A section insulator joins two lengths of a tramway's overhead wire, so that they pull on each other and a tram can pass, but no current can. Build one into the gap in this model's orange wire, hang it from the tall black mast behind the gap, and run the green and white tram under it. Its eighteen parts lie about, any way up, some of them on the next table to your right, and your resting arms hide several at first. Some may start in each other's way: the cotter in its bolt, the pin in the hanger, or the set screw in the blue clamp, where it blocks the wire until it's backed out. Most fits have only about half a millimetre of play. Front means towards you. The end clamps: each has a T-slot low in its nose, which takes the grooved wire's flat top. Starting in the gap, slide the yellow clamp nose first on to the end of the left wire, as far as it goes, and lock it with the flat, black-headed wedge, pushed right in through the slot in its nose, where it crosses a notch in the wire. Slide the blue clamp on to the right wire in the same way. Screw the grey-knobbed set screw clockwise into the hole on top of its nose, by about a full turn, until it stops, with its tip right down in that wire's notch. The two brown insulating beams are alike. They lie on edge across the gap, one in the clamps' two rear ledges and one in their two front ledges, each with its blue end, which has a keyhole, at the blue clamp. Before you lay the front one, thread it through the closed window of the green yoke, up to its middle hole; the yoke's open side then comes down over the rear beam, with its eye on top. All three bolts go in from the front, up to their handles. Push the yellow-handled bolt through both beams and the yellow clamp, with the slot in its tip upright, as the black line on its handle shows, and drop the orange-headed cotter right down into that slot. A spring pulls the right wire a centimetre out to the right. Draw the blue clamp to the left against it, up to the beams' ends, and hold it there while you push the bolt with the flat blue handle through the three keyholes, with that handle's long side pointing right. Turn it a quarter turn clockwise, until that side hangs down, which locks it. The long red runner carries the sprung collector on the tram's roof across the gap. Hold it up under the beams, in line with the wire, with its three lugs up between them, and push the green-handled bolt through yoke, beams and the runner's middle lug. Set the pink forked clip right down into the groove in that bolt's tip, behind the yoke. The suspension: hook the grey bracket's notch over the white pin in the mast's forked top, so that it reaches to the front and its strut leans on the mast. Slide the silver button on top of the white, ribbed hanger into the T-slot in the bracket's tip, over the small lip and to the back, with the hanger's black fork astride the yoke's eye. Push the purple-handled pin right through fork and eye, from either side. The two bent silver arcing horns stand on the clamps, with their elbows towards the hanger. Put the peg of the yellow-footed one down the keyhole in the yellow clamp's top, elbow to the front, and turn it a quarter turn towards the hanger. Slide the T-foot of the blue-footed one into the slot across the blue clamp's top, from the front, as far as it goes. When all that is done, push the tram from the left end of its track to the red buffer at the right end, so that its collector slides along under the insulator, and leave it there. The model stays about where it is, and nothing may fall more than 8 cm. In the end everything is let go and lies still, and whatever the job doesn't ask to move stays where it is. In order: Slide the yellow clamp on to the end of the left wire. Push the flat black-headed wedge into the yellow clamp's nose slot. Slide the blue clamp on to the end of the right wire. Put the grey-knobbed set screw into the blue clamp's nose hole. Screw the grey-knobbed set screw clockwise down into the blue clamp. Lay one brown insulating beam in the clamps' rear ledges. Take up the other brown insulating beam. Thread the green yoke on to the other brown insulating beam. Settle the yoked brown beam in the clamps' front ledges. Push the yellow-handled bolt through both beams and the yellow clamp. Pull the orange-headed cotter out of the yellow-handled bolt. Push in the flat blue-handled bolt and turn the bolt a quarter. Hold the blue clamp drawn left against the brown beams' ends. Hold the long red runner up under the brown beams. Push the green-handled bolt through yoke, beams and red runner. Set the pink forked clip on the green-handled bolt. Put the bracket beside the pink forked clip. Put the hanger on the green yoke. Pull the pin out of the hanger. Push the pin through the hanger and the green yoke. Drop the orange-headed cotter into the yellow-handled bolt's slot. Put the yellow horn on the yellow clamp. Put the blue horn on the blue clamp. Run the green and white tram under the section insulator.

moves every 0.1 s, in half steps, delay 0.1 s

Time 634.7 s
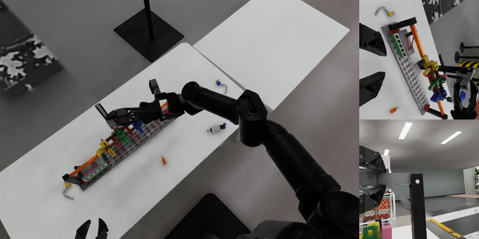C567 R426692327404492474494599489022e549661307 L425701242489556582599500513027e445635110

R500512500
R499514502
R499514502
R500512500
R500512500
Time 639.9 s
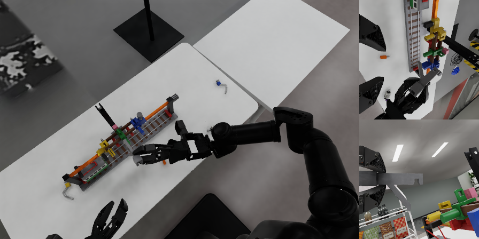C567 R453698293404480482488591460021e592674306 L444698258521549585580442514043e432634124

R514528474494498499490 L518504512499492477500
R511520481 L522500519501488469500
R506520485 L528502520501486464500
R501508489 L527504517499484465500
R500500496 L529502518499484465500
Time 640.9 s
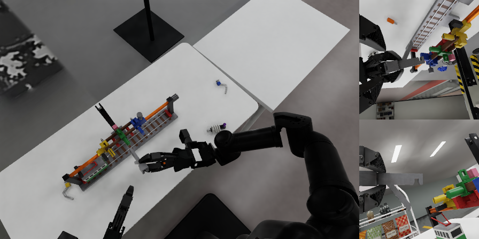C567 R457705289404480482489590457021e593676303 L453697267520537591529409531043e428636131

L527506522495484472500
L524506527496486477500
L516502520498492487500
L514502517499496493500
L506504517
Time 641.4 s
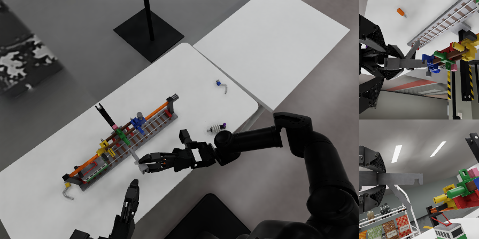C567 R457705288404480482489590457021e593676303 L458699272516537591506407537043e425638138

L509504516500498496500
L506504515
L503502511
L503502511
L502504513e500514509
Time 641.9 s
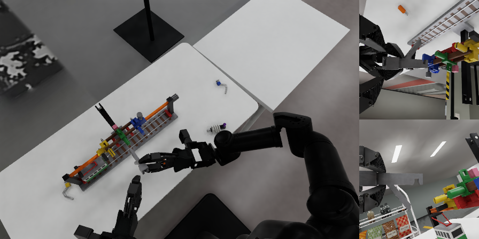C567 R457705288404480482489590457021e593676303 L459700276515537592504407537043e424640142

L503504515e499516511
L500504509
hold
hold
hold
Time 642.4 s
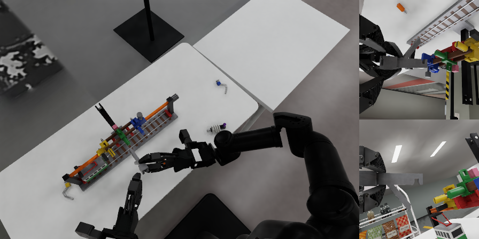C567 R457705288404480482489590457021e593676303 L460700278515537592504407537043e424642144

hold
L502504505498498499500
L502506513
L504508518498498499500
L501508519
L501508514500498500500
L500506512
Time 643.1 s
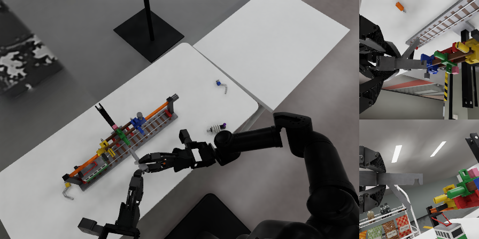C567 R457705288404480482489590457021e593676303 L460702281514538591503408538043e423643148

L502506513
L501504514
L500504512e502516505
L500502509e504518502
L502502505501500498460
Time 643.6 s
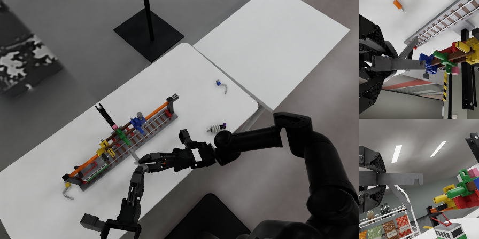C567 R457705288404480482489590457021e593676303 L460703284513538592502408538043e422645151

L501500503500500500460
L502500501500500500464
L502500501500500500475
L500500500500500500475
L500500500500500500475
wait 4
R500500500498502499514
R500500500498502499511
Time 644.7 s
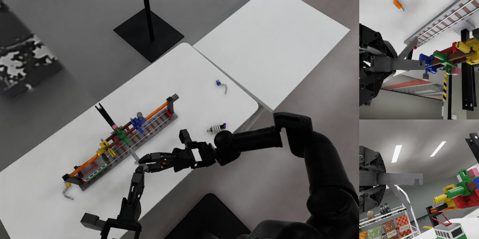C567 R457705288404480482489590457022e593676303 L460704284513538592502407538026e423646151

R501500498499500502509
hold
hold
hold
hold
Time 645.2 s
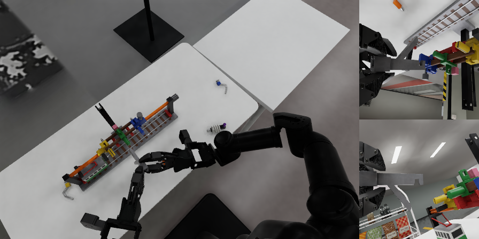C567 R457704288404479483488589456031e593676303 L460704284513538592502407538026e423646151

R506502501
R512502502
R523504504
R531508506
R533508507
R529508505
R524506502
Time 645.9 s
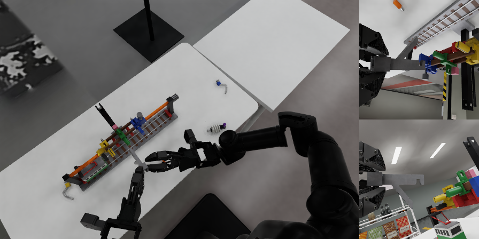C567 R462705289404479483488589456031e597675303 L460704284513538592502407538026e423646151

R520506502
R515504501
R515504501
R515504501
R517506502
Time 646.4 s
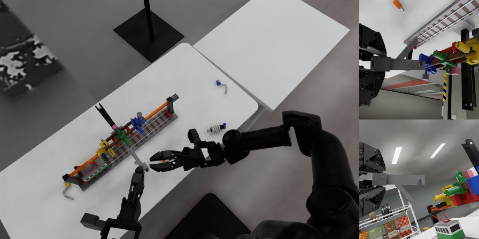C567 R466706290404479483488589456031e599674303 L460704284513538592502407538026e423646151

R515504501
R509504500
hold
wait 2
R505500503504500497500 L494494511503500499490
R508500507509500496500 L488488518505498498490
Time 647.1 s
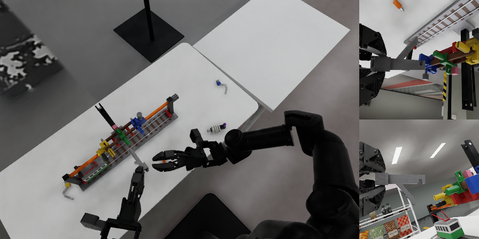C567 R469707290404479483488589457031e601673304 L460704284513538592502407538026e422646151

R514498512518498496500 L471474536512496500490
R516496516523498495500 L461466550514496499490
R510494515515500497500 L469476536512498500490
R511492513515500497500 L468474537512496500490e501516510
R513494514521498495500 L463468546514496499490e502520517
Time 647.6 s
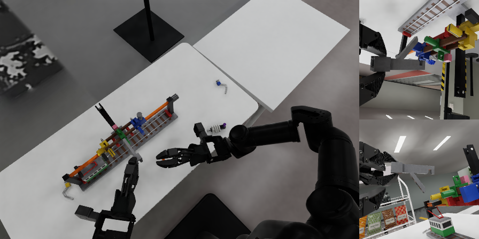C567 R472707292403486479493595469031e605668305 L454699293512529595500404530026e422647155

R517492523525498496500 L458462552516496500490
R516490520525498496500 L455464553514494499490
R519492520526498494500 L457464554515494497490
R517492519524498493500 L457464554517496498490
R518492521526500494500 L454468555516496500490e507528529
